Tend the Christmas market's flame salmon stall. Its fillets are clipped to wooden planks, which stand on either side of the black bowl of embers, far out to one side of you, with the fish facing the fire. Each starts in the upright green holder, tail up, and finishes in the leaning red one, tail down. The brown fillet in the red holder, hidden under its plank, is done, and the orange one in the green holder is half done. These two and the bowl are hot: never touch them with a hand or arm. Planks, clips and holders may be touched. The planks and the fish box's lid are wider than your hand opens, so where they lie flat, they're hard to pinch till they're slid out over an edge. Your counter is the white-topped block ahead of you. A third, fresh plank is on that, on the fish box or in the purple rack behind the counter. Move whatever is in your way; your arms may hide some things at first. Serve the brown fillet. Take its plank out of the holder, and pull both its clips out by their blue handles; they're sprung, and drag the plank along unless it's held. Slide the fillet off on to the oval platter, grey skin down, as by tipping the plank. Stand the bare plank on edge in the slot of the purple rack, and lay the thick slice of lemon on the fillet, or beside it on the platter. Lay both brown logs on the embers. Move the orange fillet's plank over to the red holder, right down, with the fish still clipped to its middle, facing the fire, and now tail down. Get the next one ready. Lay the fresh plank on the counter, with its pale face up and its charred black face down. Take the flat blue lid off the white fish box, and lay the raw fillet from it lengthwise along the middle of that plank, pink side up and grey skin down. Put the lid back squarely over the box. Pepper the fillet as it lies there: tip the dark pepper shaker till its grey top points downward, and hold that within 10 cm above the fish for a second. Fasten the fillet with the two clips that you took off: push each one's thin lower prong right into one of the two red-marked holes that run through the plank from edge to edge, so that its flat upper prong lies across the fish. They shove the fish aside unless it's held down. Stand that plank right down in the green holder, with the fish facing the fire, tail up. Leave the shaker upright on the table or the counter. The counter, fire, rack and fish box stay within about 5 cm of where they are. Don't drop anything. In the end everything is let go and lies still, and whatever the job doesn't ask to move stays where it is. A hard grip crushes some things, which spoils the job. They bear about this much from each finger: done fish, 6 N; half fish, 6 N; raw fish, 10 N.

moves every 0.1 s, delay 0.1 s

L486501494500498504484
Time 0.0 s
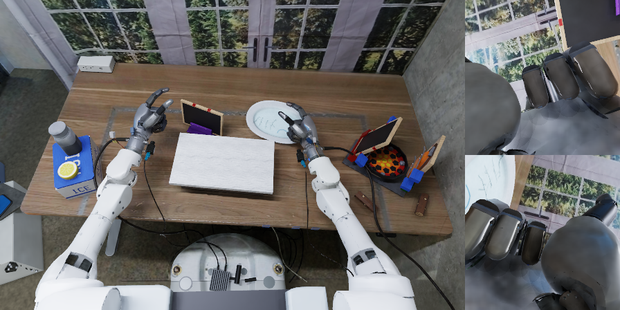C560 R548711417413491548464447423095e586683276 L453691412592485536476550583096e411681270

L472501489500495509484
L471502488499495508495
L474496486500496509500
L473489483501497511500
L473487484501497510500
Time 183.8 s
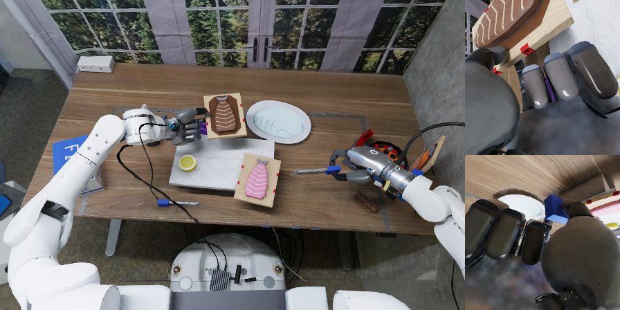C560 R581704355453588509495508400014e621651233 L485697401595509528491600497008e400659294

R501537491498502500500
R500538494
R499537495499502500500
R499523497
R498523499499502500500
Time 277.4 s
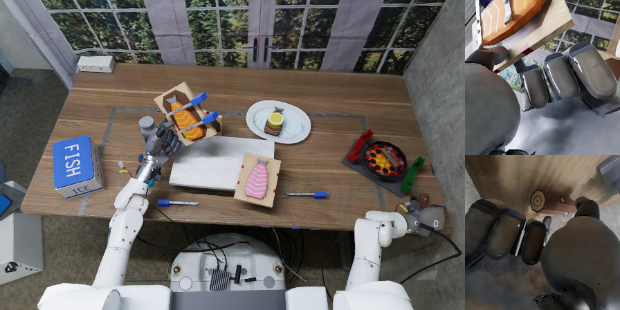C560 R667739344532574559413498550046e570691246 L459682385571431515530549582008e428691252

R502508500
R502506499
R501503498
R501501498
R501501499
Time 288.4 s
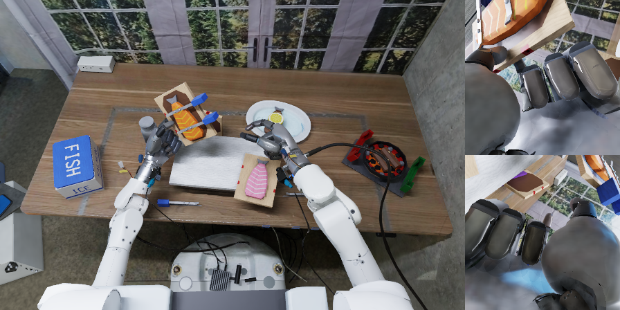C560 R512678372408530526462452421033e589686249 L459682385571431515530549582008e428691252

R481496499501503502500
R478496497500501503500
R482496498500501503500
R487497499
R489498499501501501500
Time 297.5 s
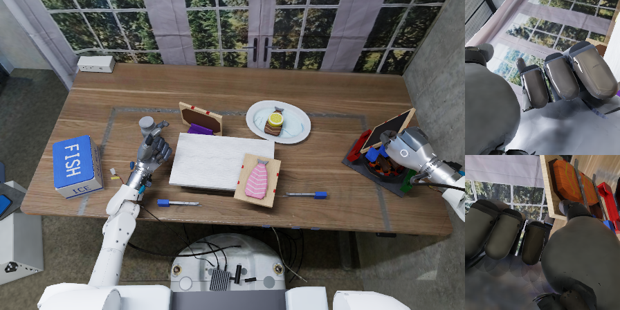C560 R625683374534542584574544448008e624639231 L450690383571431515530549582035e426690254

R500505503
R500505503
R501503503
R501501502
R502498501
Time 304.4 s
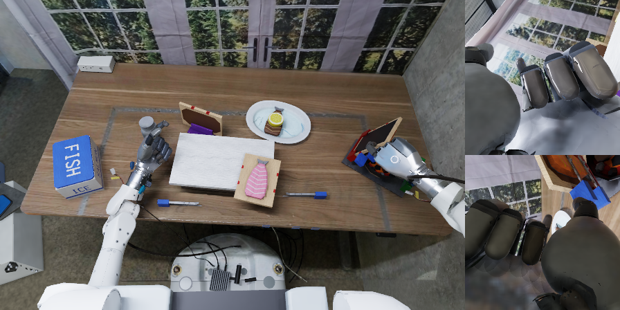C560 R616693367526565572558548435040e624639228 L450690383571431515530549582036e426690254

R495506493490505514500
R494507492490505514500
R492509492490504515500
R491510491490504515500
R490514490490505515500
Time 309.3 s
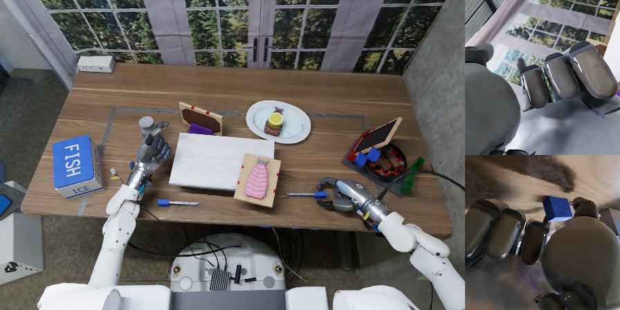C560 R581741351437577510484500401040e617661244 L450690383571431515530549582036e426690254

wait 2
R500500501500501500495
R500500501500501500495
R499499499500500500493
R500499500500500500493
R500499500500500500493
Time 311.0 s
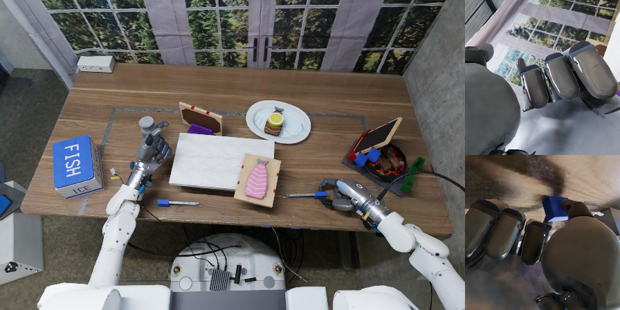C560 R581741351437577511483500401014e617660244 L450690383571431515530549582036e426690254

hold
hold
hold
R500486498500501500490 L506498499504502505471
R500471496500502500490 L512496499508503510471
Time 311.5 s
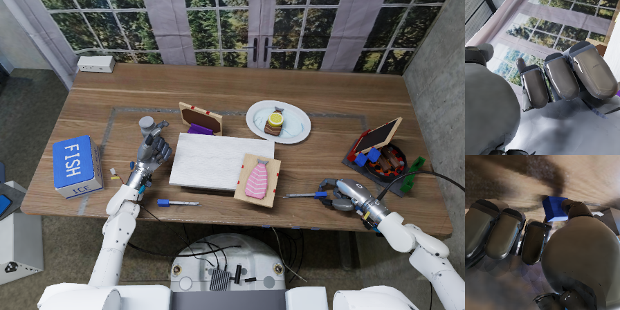C560 R581740351437577511482500402014e617659243 L451690383572432514530549582027e425690254

R499471495 L510495501507503509492
R498476485501506500490 L511494500507504509500
R498477476503511501490 L514495498509504512500
R496483475502508502490 L511496499508503509500
R497484475499506501490 L511496499507504508500
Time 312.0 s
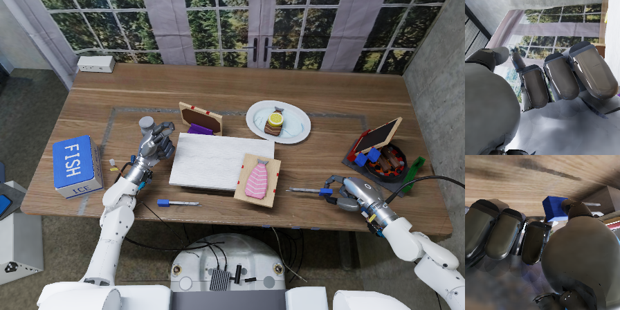C560 R580726346438576521472503404014e620649230 L457688382584445501527543586004e423689260

R498476477498507501490 L514496498508505510500
R496478480498506501490 L511495499508503508500
R493486485498504500490 L513495497509504509500
R489490489498503500490 L519497494511506511500
R483496495 L521495494513507512500
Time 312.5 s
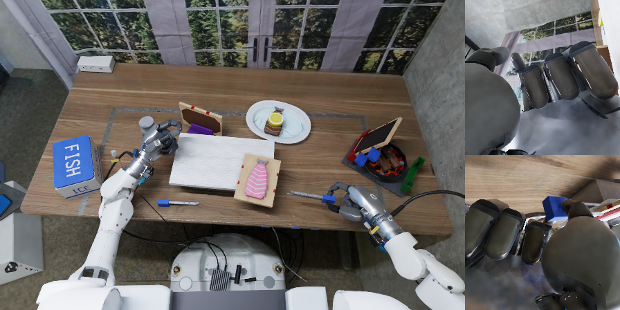C560 R579718338440576525462500407014e618642215 L464687380591461487528534590004e422687267

R480502500 L521496493513506512500
R486503501 L521497492513506512500
R493500501 L522499490513507511500
L522500490514507511500
L522501489514507511500
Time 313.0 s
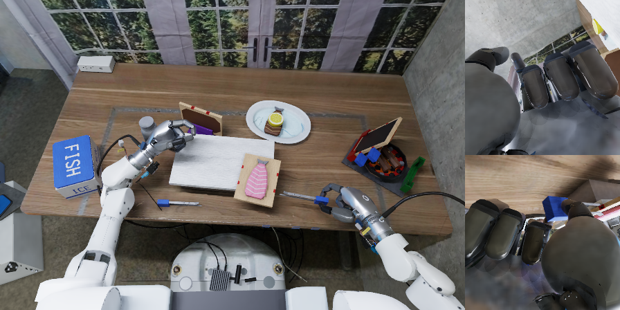C560 R573718337440576524462499408014e617642214 L475686375594487469533520592004e422685276

L521502489514508510500
L521503489514508510500
L521504491513507510500
L520504491513507511500
L519505491514508511500
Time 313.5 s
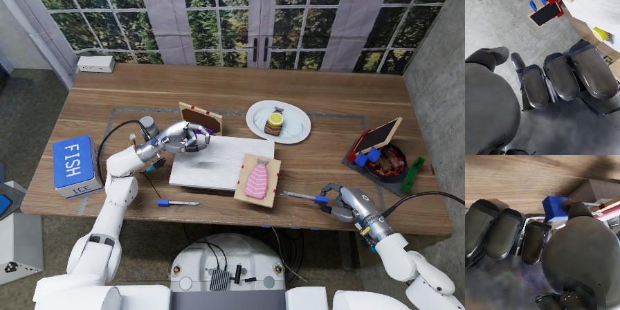C560 R573718337440576524462499408014e617642214 L486689369589515457542505590004e424681285

L518504491514508511500
L518504493513508511500e496487519
L517504493513508511500e495487518
L516507492513509512500
L516506493513508511500
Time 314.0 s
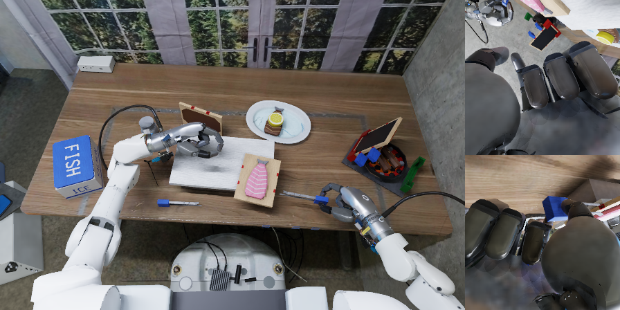C560 R573718337440576524462499408014e617642214 L494693364576543452555495583004e424676293

L515504495513508511500
L516503495513508511500
L516502495513509511500
L516502495513509511500
L516502496513509511500
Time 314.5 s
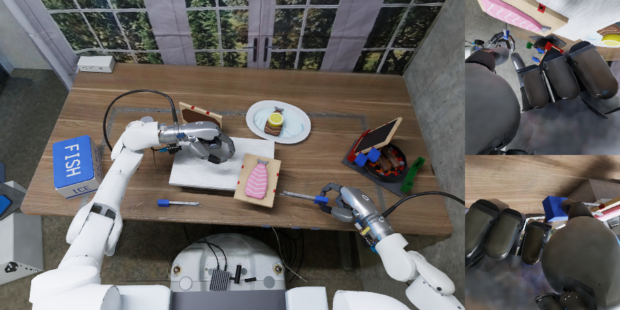C560 R573718337440576524462499408014e617642214 L501698361557569454568492573004e424672299

L516501496513509511500e499490510
L516501496513509511500e499490510
L513503495513509512500
L514503496512509512500
L515502496512509511500
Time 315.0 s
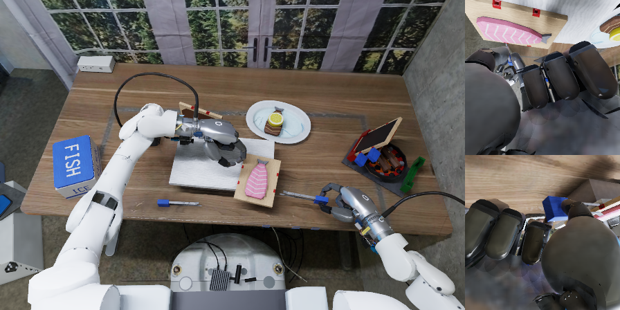C560 R573718337440576524462499408014e617642214 L508701359532588465580495560004e425668304

L516502496512510511500
L515502496512510511500
L516502496512510512500
L516502496512510512500e505487512
L516502496512510511500e505486513
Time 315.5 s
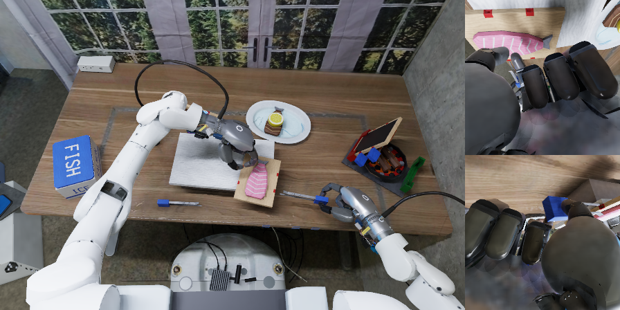C560 R573718337440576524462499408014e617642214 L514705357507598480589503546004e430664309

L513504497512510512500
L509501498507506507500
L510499497506506506500
L508503499507506508500
L511501497507507507500e504488509
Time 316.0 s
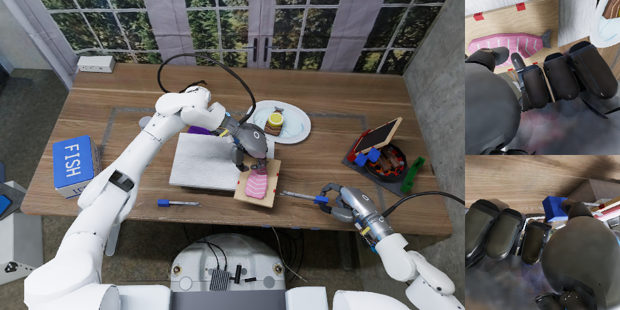C560 R573718337440576524462499408014e617642214 L518707357489599496593512536004e433660313

L510500497507506506500e502487509
L506503499508506508500
L507503498507506507500
L508501498505505505500
L505500498503503503500
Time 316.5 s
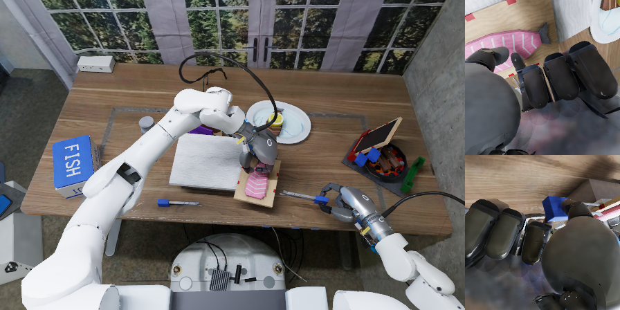C560 R573718337440576524462499408014e617642214 L522708356477597509594520529004e436656317

L503499499e499494503
Le497495503
hold
hold
hold
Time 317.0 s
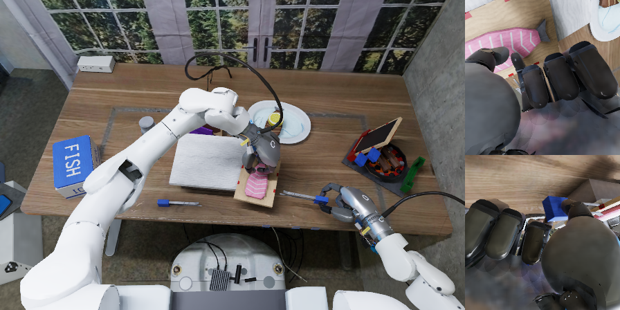C560 R573718337440576524462499408014e617642214 L523708356475596511594521527004e437654318

hold
L500506499
L500510499
L499513498
L499510498
L500508498
L501508498
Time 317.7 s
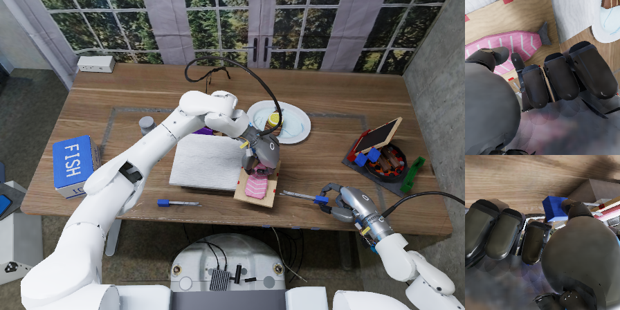C560 R573718337440576524462499408014e617642214 L523711357475596512594521528004e437655317

L501509498
L500508497
L500507497
L500507498e497498501
L500506498e497497502
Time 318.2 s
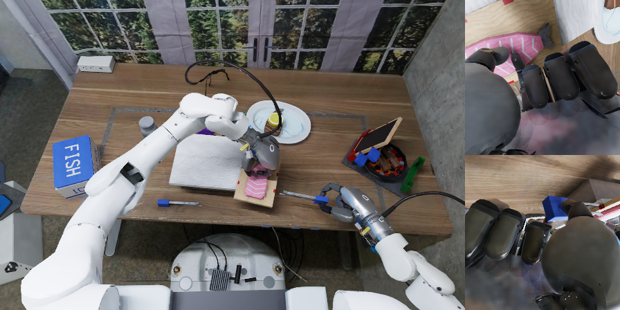C560 R573718337440576524462499408014e617642214 L523714356476596511594521527004e437656317

L497504501
L499501501
hold
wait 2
L499502501
L499502501
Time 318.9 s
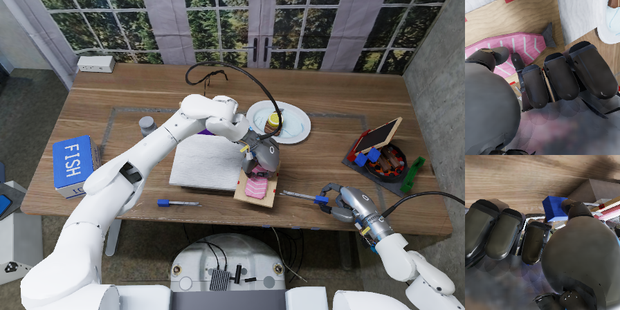C560 R573718337440576524462499408014e617642214 L523715356475596511594521527004e437655317

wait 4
L500501499
L500502499
hold
hold
hold
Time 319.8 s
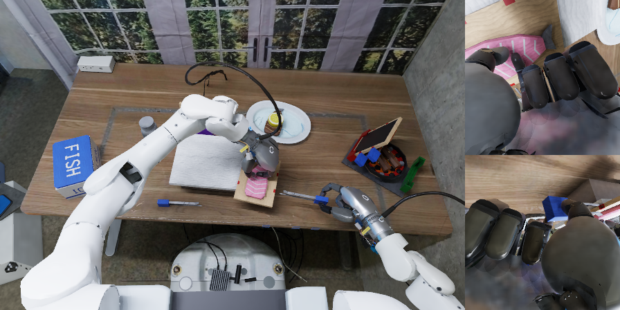C560 R573718337440576524462499408014e617642214 L523716356475596511594521527004e437655317

hold
hold
L500502500
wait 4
R498500500500501502490
R497500501501501504490
R496501501
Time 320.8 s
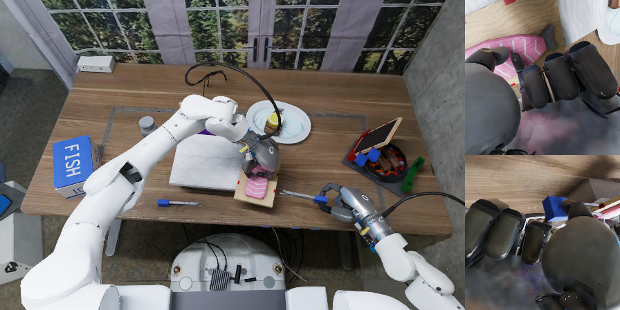C560 R572718337439575525461499408014e617643214 L523716356476596511594521527004e437655317

R498502501
R497501501
R497500501
R496500501
R496500501
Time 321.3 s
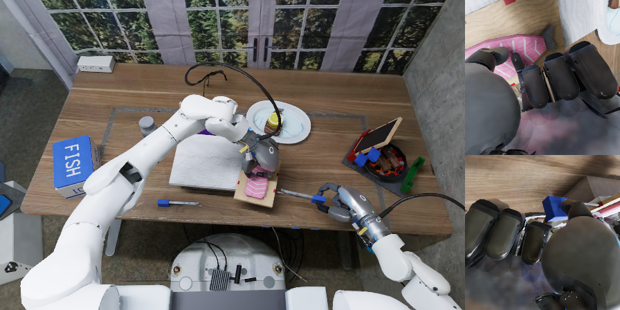C560 R571718338437574526461499408014e617644214 L523716356476596511594521527004e437655317

R496499500
R496499500
R496500501
R496501501
R496500501
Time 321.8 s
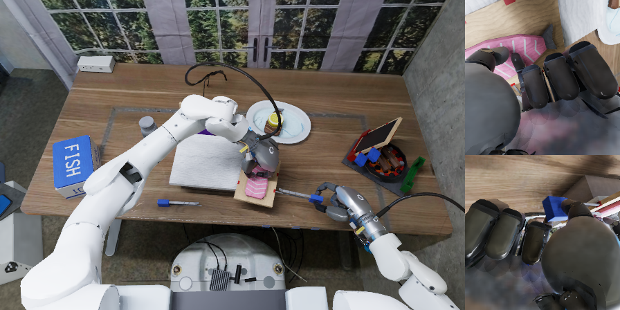C560 R569718338437574526461499408014e617644214 L523716356476596511594521527004e437655317

R496500501
R495500501
R494499501
R495499501
R497499501
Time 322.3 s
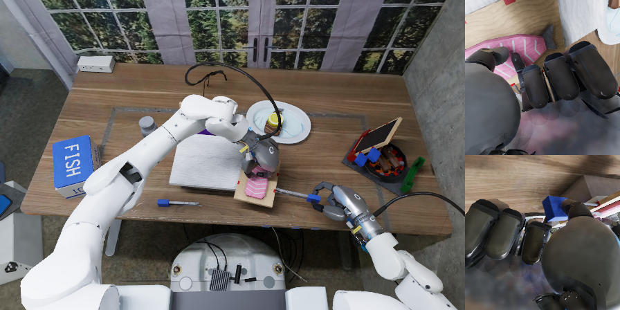C560 R567718339437574526461499408014e617645215 L523716356476596511594521527004e437655317

R499499500
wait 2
R490500503
R480500505
R475499506
R474499506
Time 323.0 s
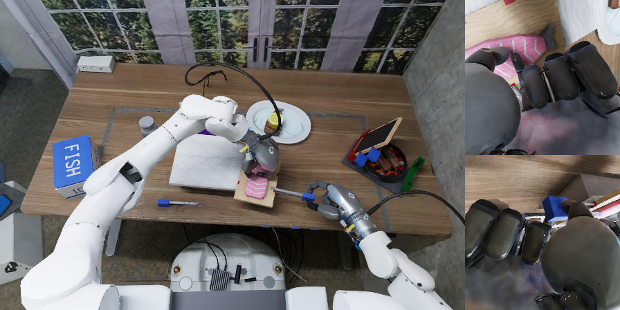C560 R562719340438574526461499408013e617646216 L523716356476596511594521527004e437655317

R474499506
R474499507
R484499504
R486499503
R485500504
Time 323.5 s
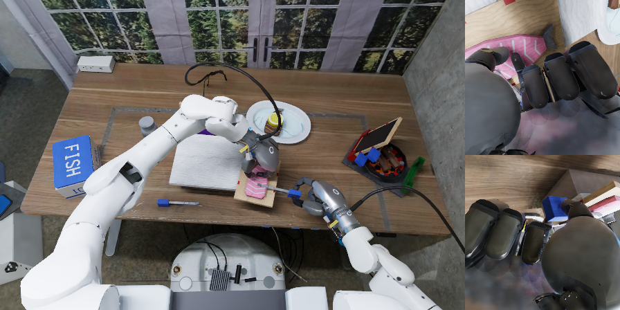C560 R552718342437574526461499408013e616650219 L523716356476596511594521527004e437655317

R484500504
R490500502
R492500502
R492500502
R491500502 Le497496502
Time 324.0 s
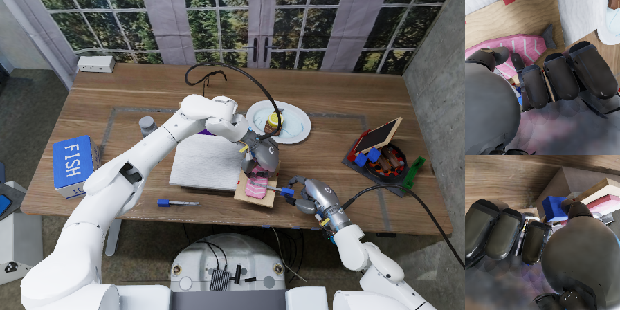C560 R547718344437574526461499408013e616653221 L523716356475596511594521527004e436655317

R492500502 Le497496502
R492500502 L499501499
R492500501
R494500501
R497500500
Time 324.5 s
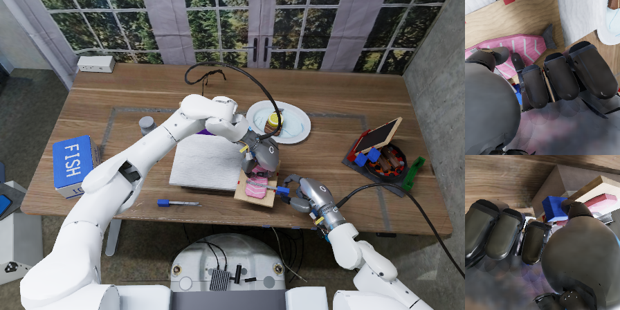C560 R543718345437574526461499408013e615654222 L523716356476596511594521528004e436654318

hold
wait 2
R499501500500500500532 L499491499
R499501500500500500532 L499481499
R504494498500500500520 L495475501
R510487496 L490475503
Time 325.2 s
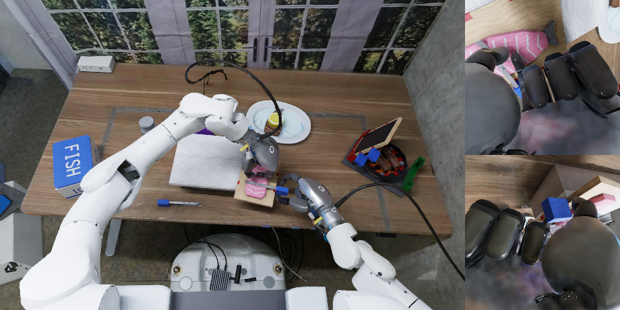C560 R542718345437573526461499408038e615654222 L522713355475596510594522527004e435653318

R515481494 L480479502
R517481493 L476483501
R515484495 L478487502
R509493497 L482490500
R504498499 L485491499
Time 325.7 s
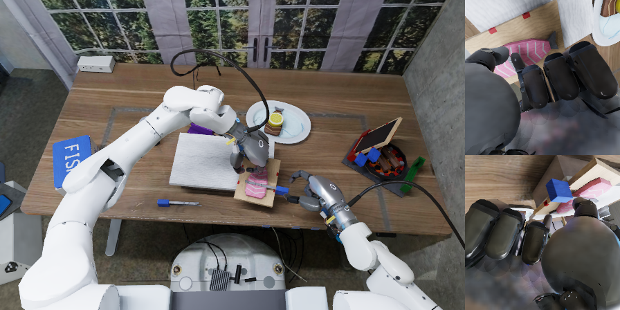C560 R548709342437573526461499408039e616648217 L513705354475596511594521527004e427651317

L488493500e485492500
L490495500e487491501
L491494501
L493494501
L493494501
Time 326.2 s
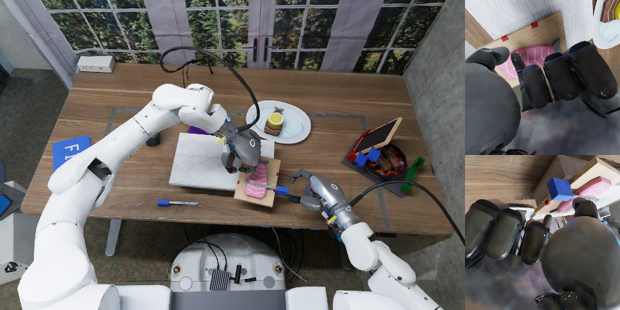C560 R548709342437573526461499408039e616648217 L508703353475596511594521527004e421649317

L493494501
L494494501
L497495501
L499496501
L500496501
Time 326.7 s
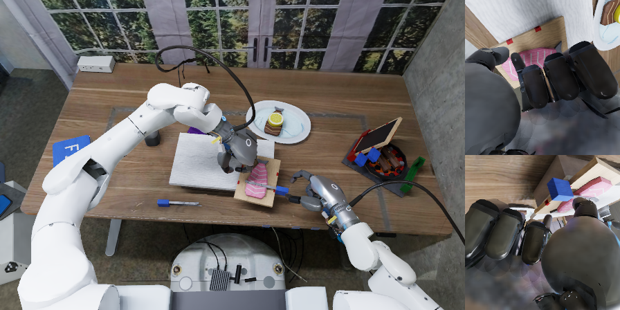C560 R549709342437574526461499408039e616648217 L505702353475596511594522527004e419648316

L500496501
L500496502
L500496502
L500497501
hold
hold
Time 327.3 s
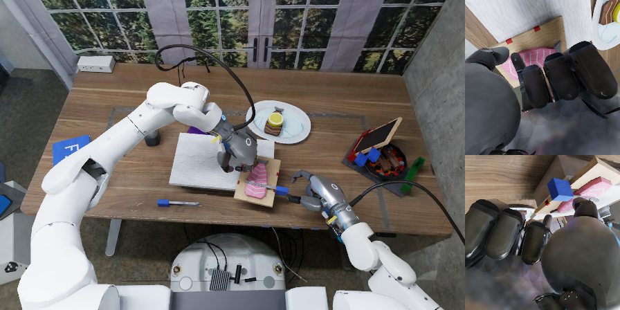C560 R549709342437574526461499408039e616648217 L505701353475596511594521527004e418648316

hold
hold
L488502506499494495538
L476505511498489490538
L465509511496486488518
L464509506496486487500
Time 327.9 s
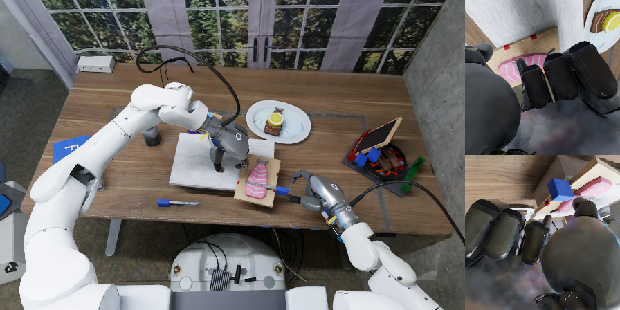C560 R549709342437574526461499408039e616648217 L500701357484598508592512536039e411650311

L462509503496486487500
L461509500496487487500
L460509497495487488500
L460509495495487488500
L475508495497492493500
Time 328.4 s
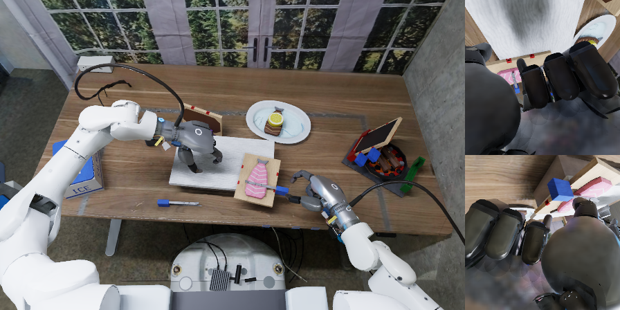C560 R549709342437574526461499408039e616648217 L482702359507600501582493556040e395654294

L474510494496492494500
L470507493495490489500
L474509495496492494500
L473512492496491494500
L470508490495489489500
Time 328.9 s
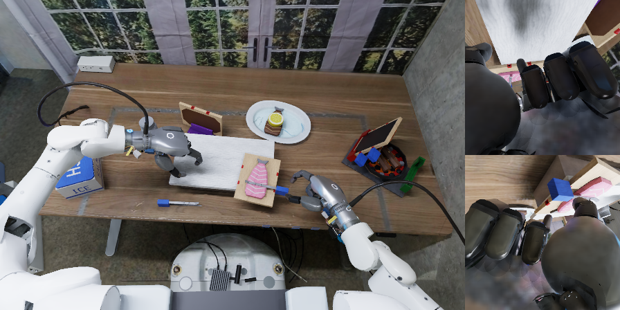C560 R549709342437574526461499408040e616648217 L470704357522598499572485568040e387653281

L461514488493486490500
L462516487493485490500
L465517485493485490500
L466519484493485491500
L468521483492485491500
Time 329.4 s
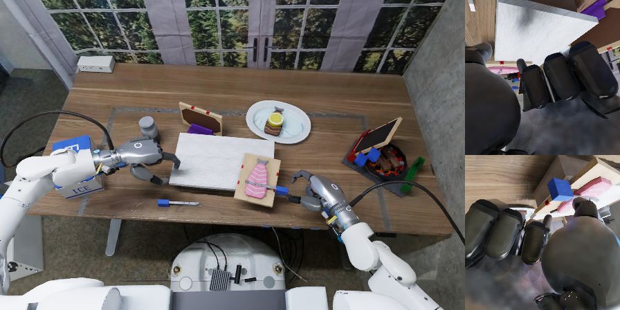C560 R549709342437574526461499408040e616648217 L454707353542591499549478584040e381651266

L470523483492485491500
L474525483492485493500
L478526483492484493500
L483528482492484493500e503510467
L487530481491485493500e506515466
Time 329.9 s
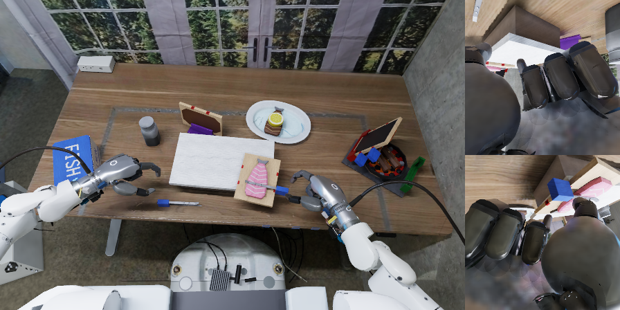C560 R549709342437574526461499408040e616648217 L442715348555584504521482596040e379648253

L491528484492485493500
L495526487493486495500
L499521489495490496500
L502517491496493497500
L502514494496493498500
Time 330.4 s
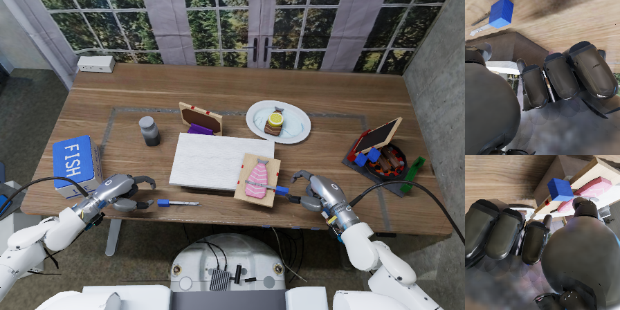C560 R549709342437574526461499408040e616648217 L438726343561579508498491600040e382653241

L503512494497495498500
L503510494498496498500
L503510496498496498500
L503510495498496498500
L503509495498496498500
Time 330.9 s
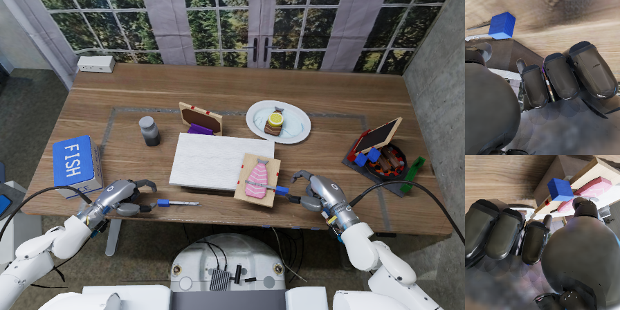C560 R549709342437574526461499408040e616648217 L439731343562577511489495599040e383656238

L503509495498497499500
L502506496
L501503497
L501502497
L501502497
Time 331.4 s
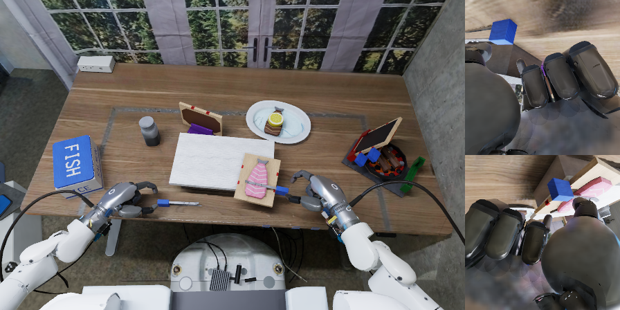C560 R549709342437574526461499408040e616648217 L439733342563577512486496599040e384657236

L501502497
L501502498
hold
hold
hold
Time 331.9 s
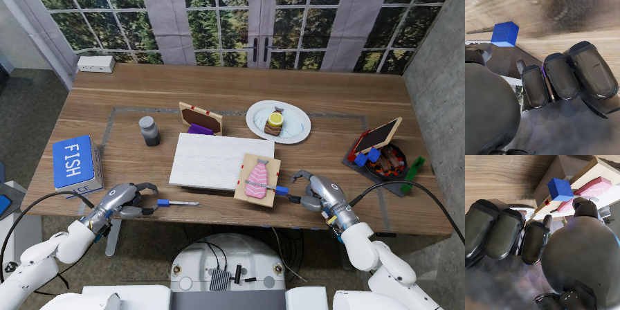C560 R549709342437574526461499408040e616648217 L440733341563577512486497599040e384657236

hold
L505506500
L509511501
L509511503
L504505505
L503503505
L504504504
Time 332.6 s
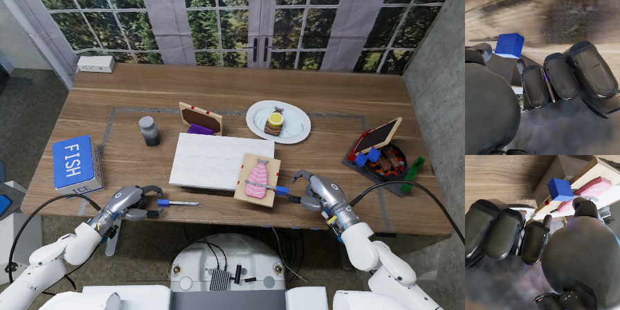C560 R549709342437574526461499408040e616648217 L443737341563577511486497599040e386660236

L505505503
L504505503
L503505504
L503505504
L502503503
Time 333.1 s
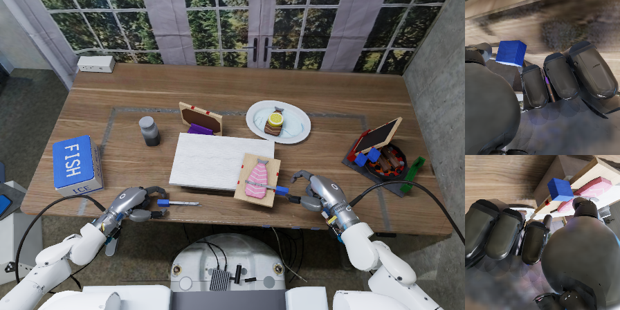C560 R549709342437574526461499408040e616648217 L446740341563577511486497599040e388663237

L501500503
L499499503
L499499503
L500499502
L500499502
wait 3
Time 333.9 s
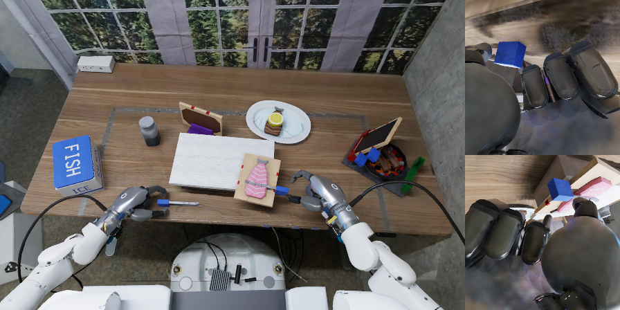C560 R549709342437574526461499408040e616648217 L446741342563577512486497599040e388664237

hold
L500500500500499500495
L500500500500499500495
L500500499500500499493
L500500499499500500493
L499500501500499500493
